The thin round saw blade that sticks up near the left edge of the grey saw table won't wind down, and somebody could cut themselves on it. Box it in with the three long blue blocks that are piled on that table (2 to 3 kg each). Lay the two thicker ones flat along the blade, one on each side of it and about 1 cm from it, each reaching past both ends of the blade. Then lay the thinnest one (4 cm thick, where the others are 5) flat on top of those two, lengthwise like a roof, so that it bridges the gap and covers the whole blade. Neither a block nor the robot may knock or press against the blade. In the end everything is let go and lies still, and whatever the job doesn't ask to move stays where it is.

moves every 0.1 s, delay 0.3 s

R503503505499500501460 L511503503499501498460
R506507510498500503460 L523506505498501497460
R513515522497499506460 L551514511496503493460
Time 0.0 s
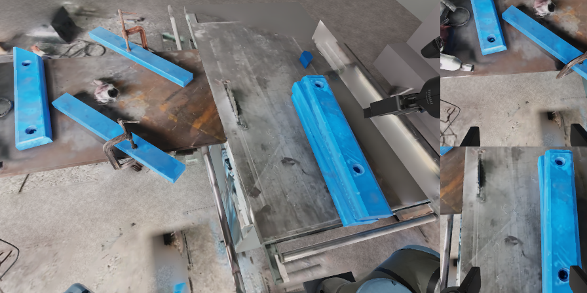C557 R601595340489588547598502519087 L387597300490588547598500520088

R518521530496499508460 L569520515495503491460
R523526537495498509460 L582524518494504489460
R522526537494498510460 L582524518494504489460
R522524537495498510467 L582523518493505489472
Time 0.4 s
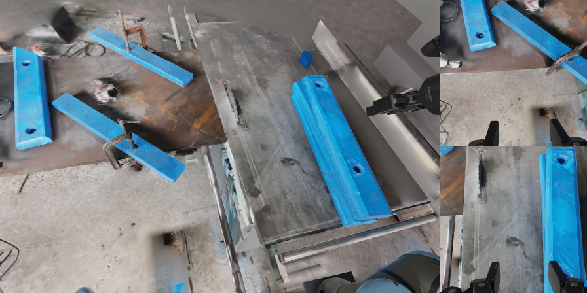C557 R604598345485588545598507520049 L399600303496590544598495518049

R522524536494499510483 L582523519493505489487
R522524536495499509493 L582523518493504489500
R522524537494499509500 L582522519494504489500
R522525537495498509500 L583522518494504489500
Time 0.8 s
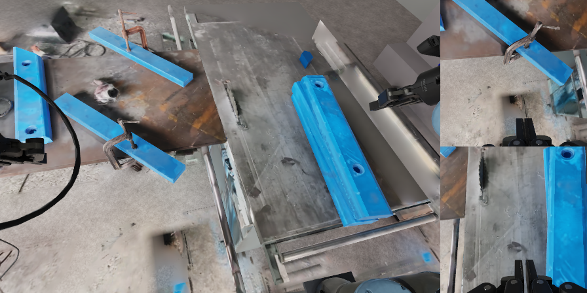C557 R612607358473589538596520521003 L428608309511592537598483513002

R522524537495498510500 L582522519494504489500
R522525536495498510500 L583522518494504489500
R522525536494499510500 L582522518494504489500
R522525536494499510500 L583522518494504489500
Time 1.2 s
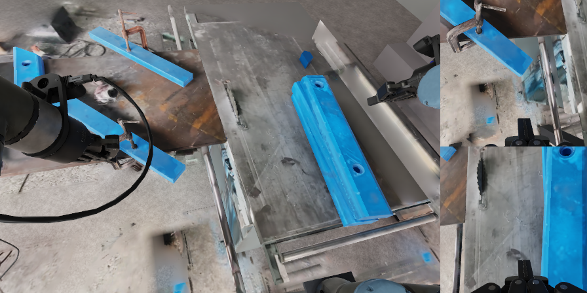C557 R618615369464588532593531521000 L454615315524593529595472511000

R522525536494499510500 L582522518494504489500
R522525536495498509500 L583522519494505489500
R522525536494498509500 L583522518493505489500
R522525536495498509500 L583522518493504489500
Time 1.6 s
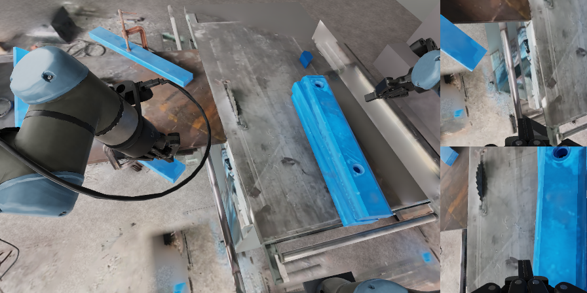C557 R627625384451584524587545520000 L488625322539590520591459508000

R523525536494499510500 L583522518493504489500
R523526536495499510500 L582523518494504489500
R523526536494499510500 L582523518494505489500
R522526536494498510500 L582523518494504489500
